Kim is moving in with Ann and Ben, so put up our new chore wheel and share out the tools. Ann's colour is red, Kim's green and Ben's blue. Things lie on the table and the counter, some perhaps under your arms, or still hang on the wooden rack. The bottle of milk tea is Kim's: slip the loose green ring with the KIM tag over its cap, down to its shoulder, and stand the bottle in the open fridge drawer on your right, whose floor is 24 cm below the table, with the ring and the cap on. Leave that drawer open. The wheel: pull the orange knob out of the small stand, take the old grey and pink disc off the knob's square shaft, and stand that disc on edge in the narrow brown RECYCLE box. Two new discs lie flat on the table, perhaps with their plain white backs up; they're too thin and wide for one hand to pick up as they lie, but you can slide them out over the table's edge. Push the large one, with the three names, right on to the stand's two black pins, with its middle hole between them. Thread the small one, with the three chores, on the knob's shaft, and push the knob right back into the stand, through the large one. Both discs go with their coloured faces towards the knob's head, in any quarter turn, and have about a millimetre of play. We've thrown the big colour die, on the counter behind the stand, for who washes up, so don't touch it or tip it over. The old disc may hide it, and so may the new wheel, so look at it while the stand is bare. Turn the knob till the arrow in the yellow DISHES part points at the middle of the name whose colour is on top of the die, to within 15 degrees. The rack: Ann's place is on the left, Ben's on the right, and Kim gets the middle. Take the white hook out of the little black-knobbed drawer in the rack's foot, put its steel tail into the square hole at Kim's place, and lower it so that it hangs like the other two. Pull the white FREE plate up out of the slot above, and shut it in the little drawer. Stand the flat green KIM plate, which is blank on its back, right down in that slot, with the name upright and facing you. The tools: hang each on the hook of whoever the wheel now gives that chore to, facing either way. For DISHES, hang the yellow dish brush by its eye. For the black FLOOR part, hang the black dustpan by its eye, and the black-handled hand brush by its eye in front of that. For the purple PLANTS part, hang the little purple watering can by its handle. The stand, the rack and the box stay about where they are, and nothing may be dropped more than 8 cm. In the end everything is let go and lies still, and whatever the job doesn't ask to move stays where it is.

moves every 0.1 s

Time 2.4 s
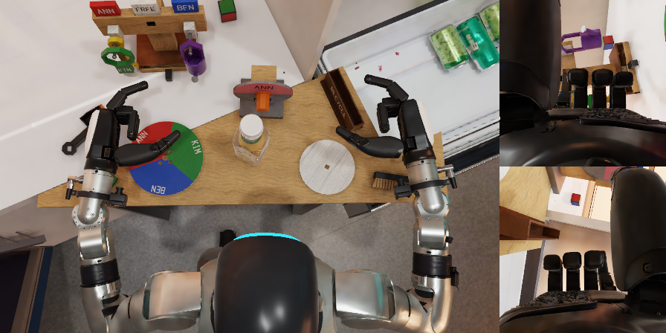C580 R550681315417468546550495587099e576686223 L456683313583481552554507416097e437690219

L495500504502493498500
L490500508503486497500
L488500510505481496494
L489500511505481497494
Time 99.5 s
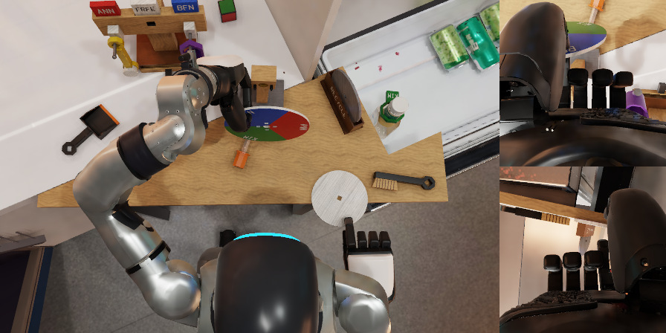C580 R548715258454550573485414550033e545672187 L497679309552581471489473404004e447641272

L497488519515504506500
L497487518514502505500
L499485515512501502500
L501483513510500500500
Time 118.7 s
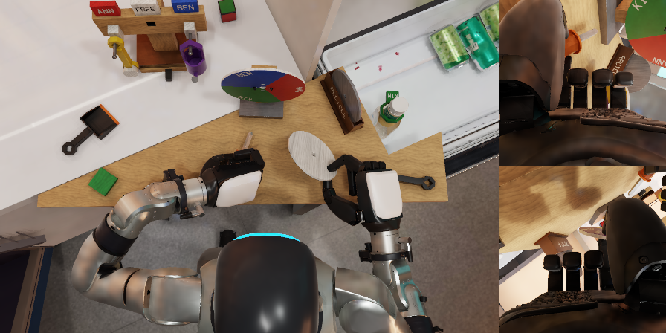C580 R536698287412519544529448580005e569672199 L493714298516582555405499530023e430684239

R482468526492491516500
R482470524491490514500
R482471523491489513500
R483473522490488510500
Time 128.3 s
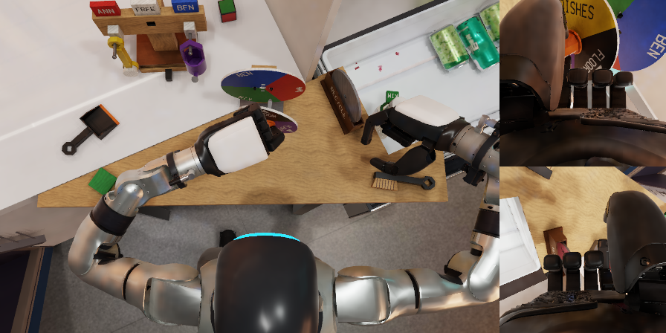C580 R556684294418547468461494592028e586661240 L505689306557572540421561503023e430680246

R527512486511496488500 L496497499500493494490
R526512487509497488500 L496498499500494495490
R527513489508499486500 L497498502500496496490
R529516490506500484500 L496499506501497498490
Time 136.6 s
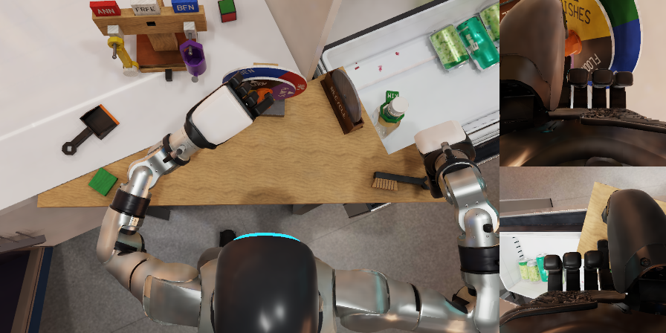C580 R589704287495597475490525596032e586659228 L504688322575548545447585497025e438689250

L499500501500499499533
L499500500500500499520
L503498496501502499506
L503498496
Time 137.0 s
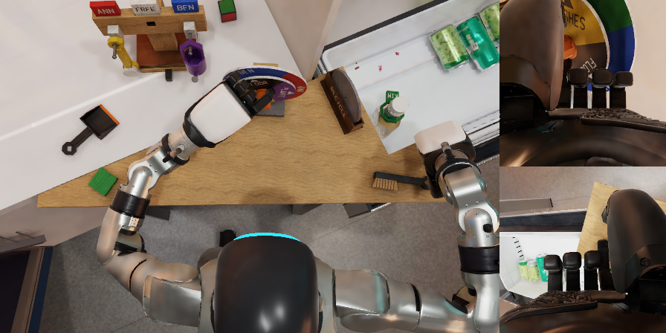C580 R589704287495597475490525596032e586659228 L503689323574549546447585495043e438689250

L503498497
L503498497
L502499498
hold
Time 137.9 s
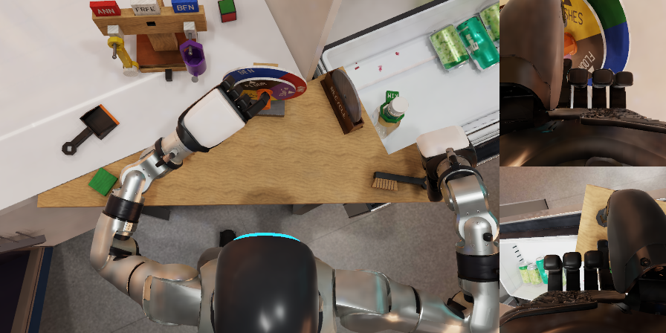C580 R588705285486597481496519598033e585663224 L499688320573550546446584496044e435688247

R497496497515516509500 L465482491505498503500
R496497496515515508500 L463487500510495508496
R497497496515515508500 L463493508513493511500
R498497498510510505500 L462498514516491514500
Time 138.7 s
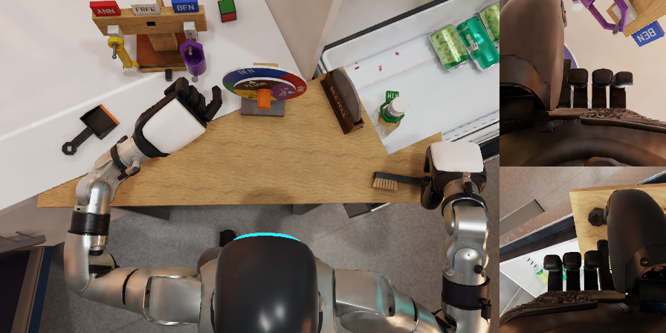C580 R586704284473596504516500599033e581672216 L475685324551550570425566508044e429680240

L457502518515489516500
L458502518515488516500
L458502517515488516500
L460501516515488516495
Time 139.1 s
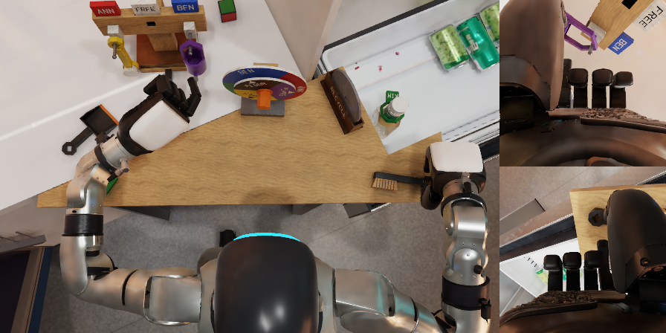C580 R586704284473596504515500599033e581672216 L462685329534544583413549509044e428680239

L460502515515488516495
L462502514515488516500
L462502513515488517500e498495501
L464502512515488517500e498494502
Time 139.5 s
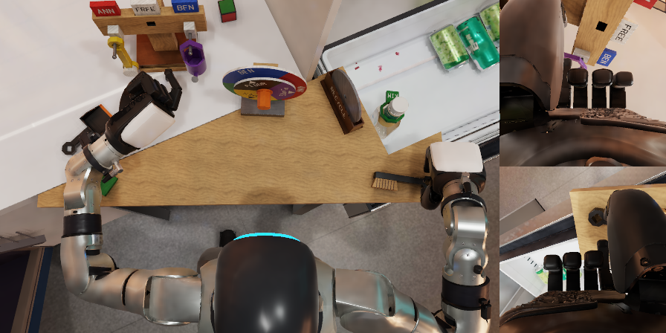C580 R586704284473596504515500599033e581672216 L450685333516533593405531505042e429681239

L467502511514489516500
L478501508510492510500
L480501507509493510500
L481501506508493510500e499496505
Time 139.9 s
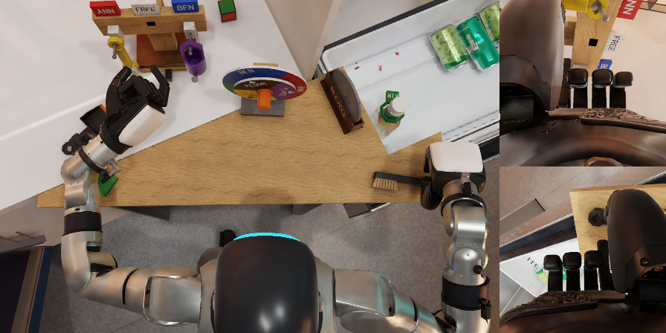C580 R586704284473596504515500599033e581672216 L444686335504522597402518500042e429681240

L481501506508493510500e499494506
L485501504506494507500
L485499504506494505500
L485498504506494505500
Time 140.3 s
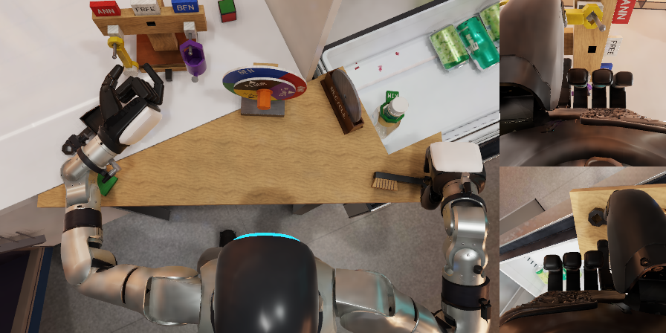C580 R586704284473596504515500599033e581672216 L440686336498515599401510496042e429680242

L486499504506495506500
L487500504505495507500e499495506
L487500504505495507500e498493507
L488500502504495505500
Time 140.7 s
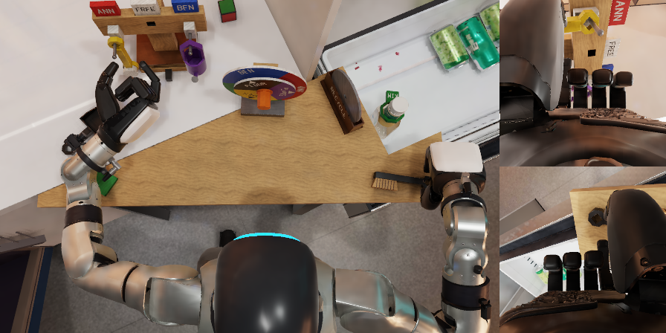C580 R586704284473596504515500599033e581672216 L438686337494509599400503494042e429680244

L488500501502495502500
L491498501501497501500
L493498501
L493498501
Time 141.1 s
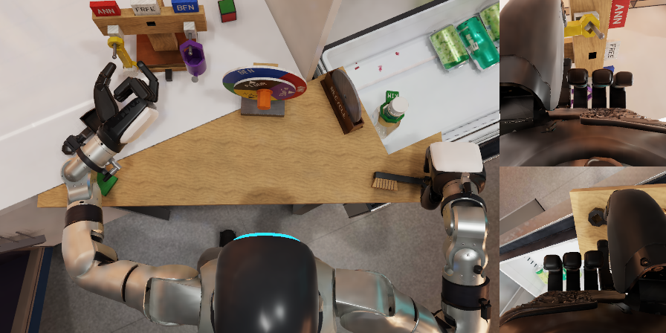C580 R586704284473596504515500599033e581672216 L437686338492508599400502492042e429680244

L493498501
L494498501
L496498501
L498498500
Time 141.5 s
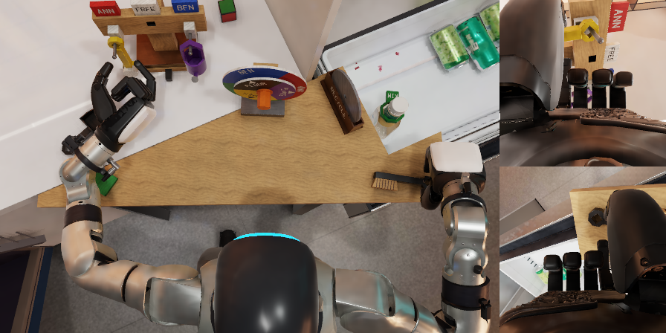C580 R586704284473596504515500599033e581672216 L436686338491507599400502491042e429680244

hold
hold
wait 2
R496505501501501501500 L498503508
R491511502 L496507516499500500500
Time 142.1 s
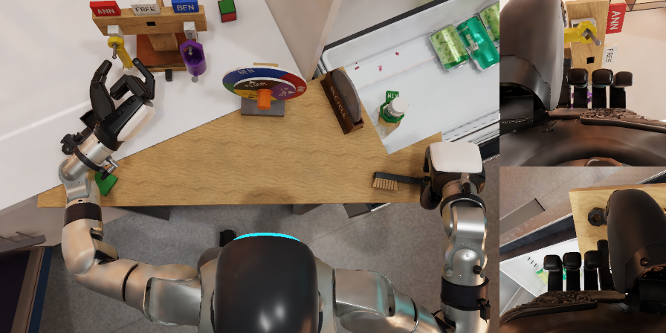C580 R586705284473596505516499599033e581673216 L435684339491506599400503490042e430680246

R491515502 L495510521
R492515502 L497514518496501502500
R495512502 L499514514496501502500
R496511502 L501513507496501502500
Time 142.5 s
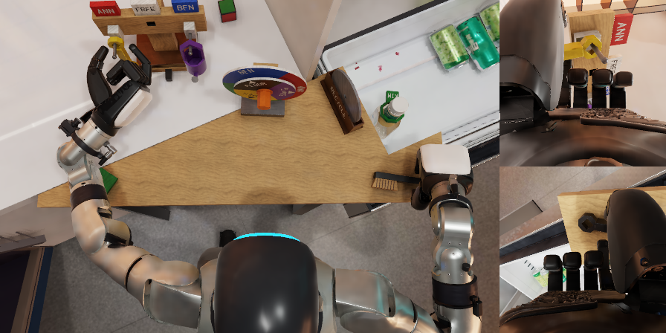C580 R584709284473596505516500599033e580674215 L433685346490505599401502490042e434681255

R496509502 L502511502496501501500e500494505
R496509502 L505508500497501501500e498493502
R496508502 L503504500
R497507501501499501491 L503503500
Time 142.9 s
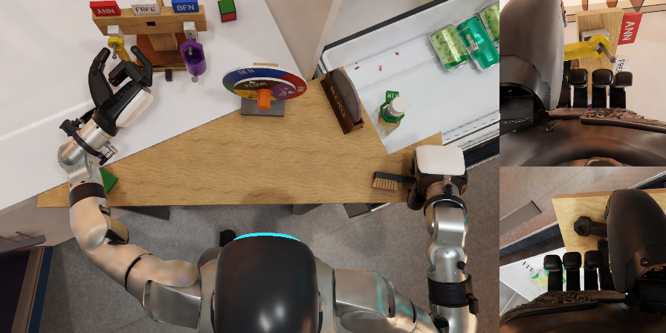C580 R583712284472596505517500599033e579675215 L434687346490508599400501490042e434679255

R498506501501499501491 L503501501
R499505501501499500484 L501502501
R499506500500500500488
R499505500 L500502500
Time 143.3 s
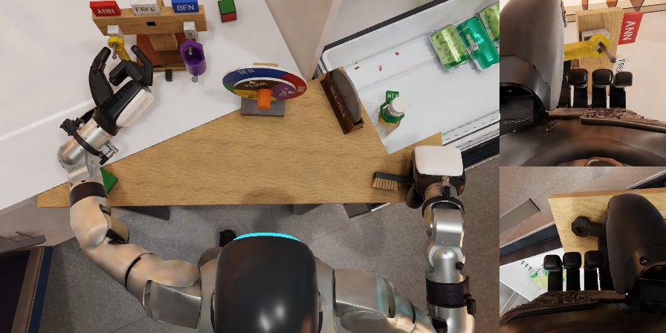C580 R583714285472596506516498599015e579676214 L434687346490508599400501490042e434679256

R499503500
hold
hold
hold
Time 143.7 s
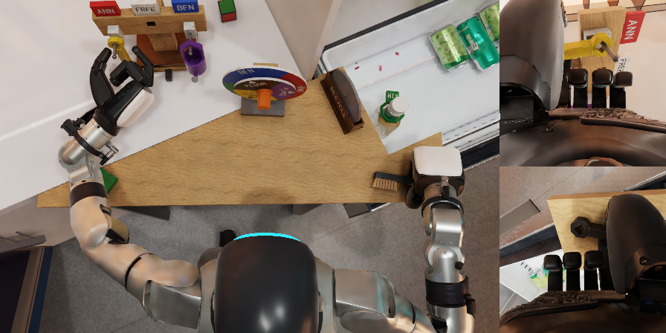C580 R583714285472596506516499599015e579676214 L434688346490509599400501490042e434679256

R499501500500500500485 L500499500501501500460
R500501500500500500485 L500499500500501500460
R500500500500500500492 L499500500500500500491
R499500500500500500492 L499500500500499500491
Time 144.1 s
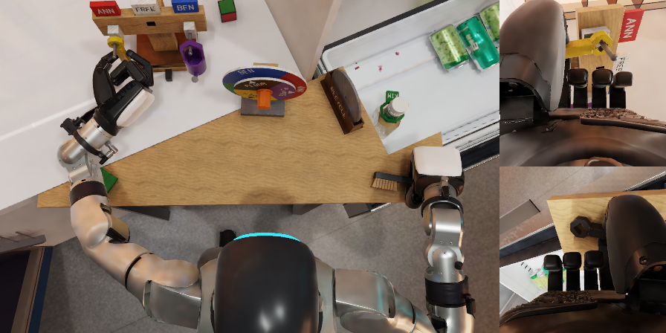C580 R583715285472596506516499599013e579676214 L434687346491508599400501491013e434679256

R499500500500500500492 L499501500500499500491
hold
hold
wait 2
R499485500500499500492 L500498499
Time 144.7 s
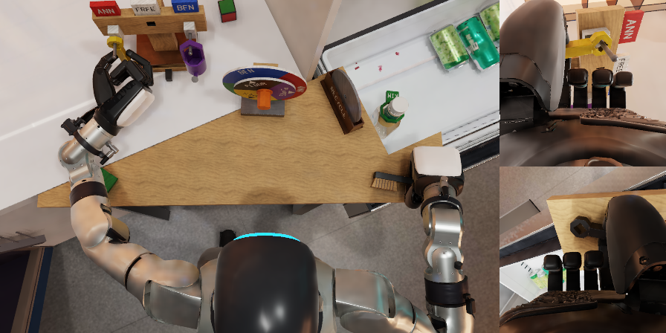C580 R583714284472596506516499599013e579676214 L434687346491508599400501491013e434679256

R497471500500498500492 L500496500
R483473504501491502492 L501496494
R469485507503484503492 L502499488
R471496505502486503492 L503498488
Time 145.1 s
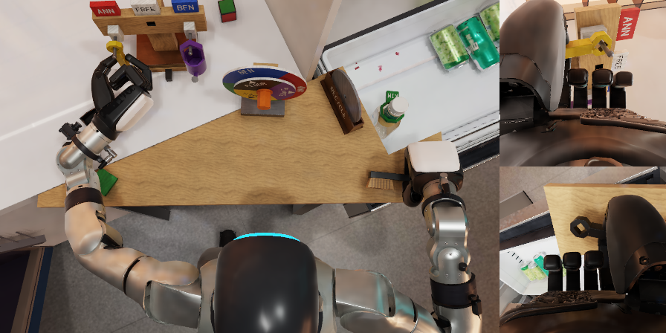C580 R577707285470595503506498600013e580674216 L434687343491509599400499491013e431678252

R468498506503484503492 L502496488
R464500507503481503492 L501496485
R471501505502485502492 L500496488
R470501504502484502492 L500496488e493491490
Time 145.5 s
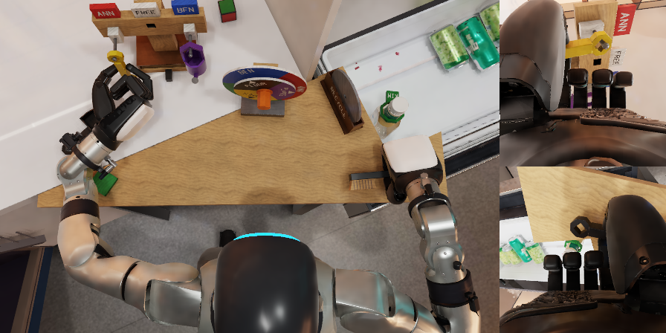C580 R567707287468595501487495599012e581674217 L435687339491509599400500491013e429676247

R466501505502481503492 L500496485e493489489
R460501507502476503492 L501499480
R460501506502475502492 L502500480
R463502505502477502492e504501516 L501497488
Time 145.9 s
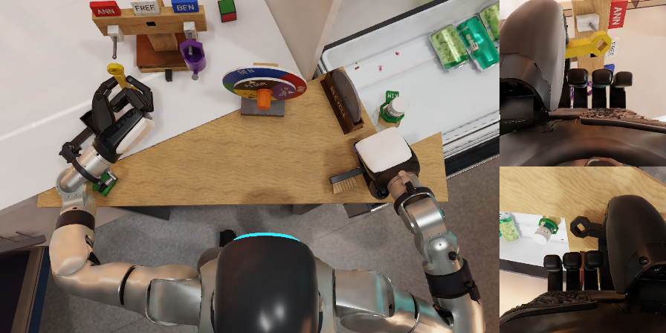C580 R555707289468595495462492592012e582673221 L435687332491509599400500491013e427673242

R464503504502477502492e504502517 L500495495
R465503504501476502492 L511502498499497492491
R467504503500476500492 L522509496497494485491
R469503503500477500492 L532513494493492482491
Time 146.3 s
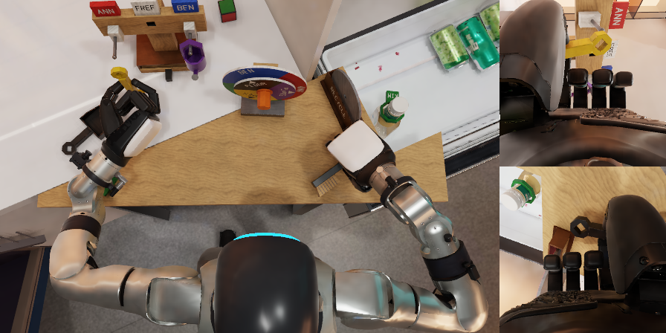C580 R545707292472595490437489577012e584672228 L439689331487513598402511485013e426672240

R470504502500477500492 L535513493491492483491
R472504502499477500492 L535512493488492485491
R473504501499477499492 L533512492487493486491
R476504500498477498492 L532512491485493487491
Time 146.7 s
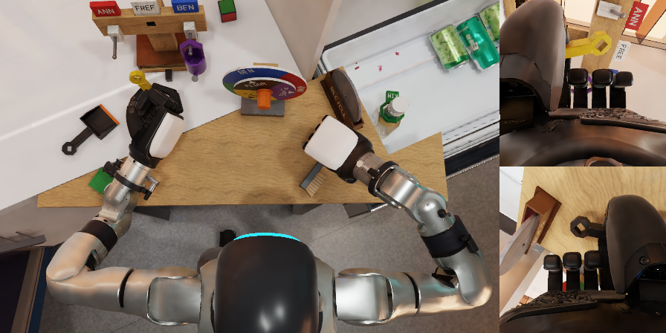C580 R536707294478597486418490556012e585669239 L448693329478529593408527470013e425671239

R478505500497477498492 L532512490484494488491
R481505500496477496492 L532511489483495490491
R483505499496478496492 L531509489482495491491
R486505498495479495492 L530508488481496492491
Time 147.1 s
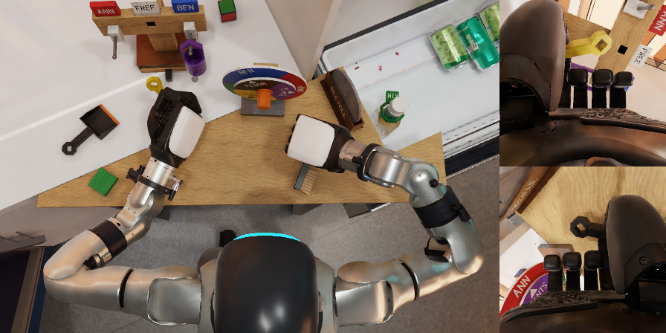C580 R529707296489598481405495531012e582669250 L456698326475551582416531456013e425669240

R489504498495479494492 L528509487480496491491
R493509498495485496492 L527509486480497492491
R495515496496491499492 L526507486481497493491
R498518497498497501492 L526506485480499494491
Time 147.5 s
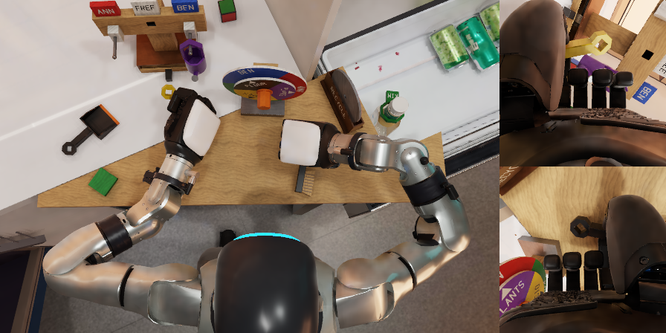C580 R528711296498597476401502516012e579670257 L463702322476572565422526443013e426668244

R497517500 L525506484480500494491
R497508501 L523507483479502495491
R496501502 L522507483479503495491
R498499500 L521507482479505496491
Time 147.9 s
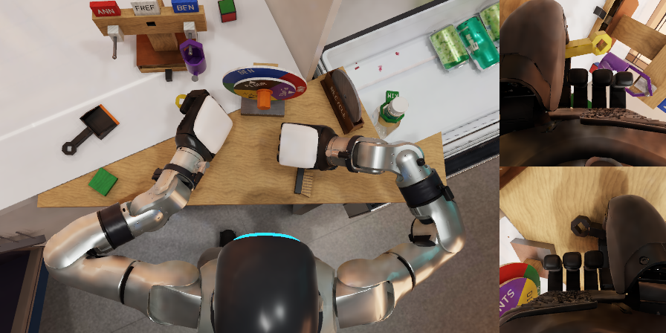C580 R527715296498597477401501514012e578673257 L470705316481588544423515438013e426666248

L520507481479507496491
L518507481480509497491
L515507482481510498491
L512506483482511499491
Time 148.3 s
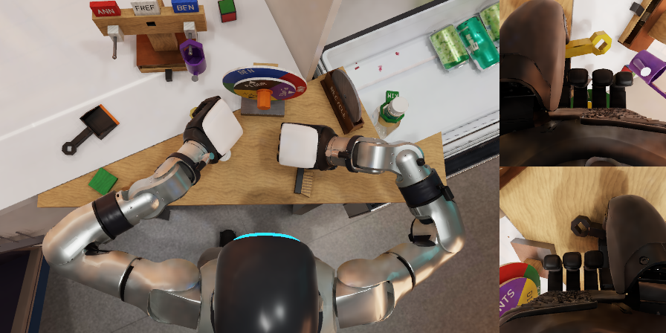C580 R527715296498597477401501514012e578673257 L476708309488597522418503443013e427663251

L511505484483513499491
L509504484484515499491
L509503483485517498491
L506503484487519498491
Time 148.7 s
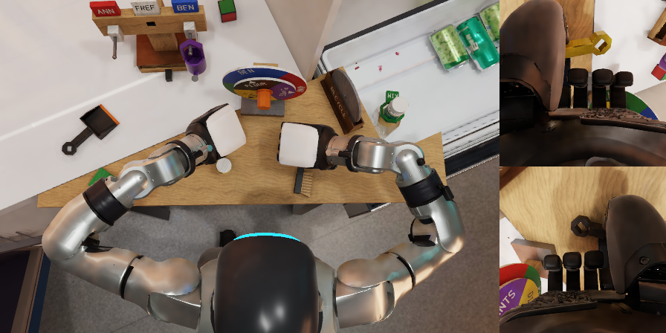C580 R527715296497597476401501515012e578673257 L478710304491599505410494458013e428661254

L504503484489521497491
L500502486491522496491
L497501488493522495491
L498505492496516496491
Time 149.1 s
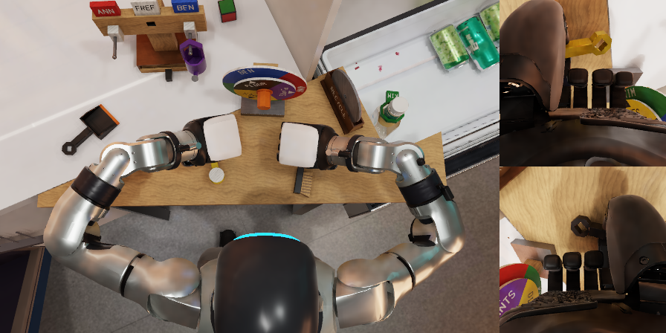C580 R527715296497597476401501515012e578673257 L477711300495600496402494480013e429661255

L500509495498509497491
L501511499500504499491
L502508501
L503506501
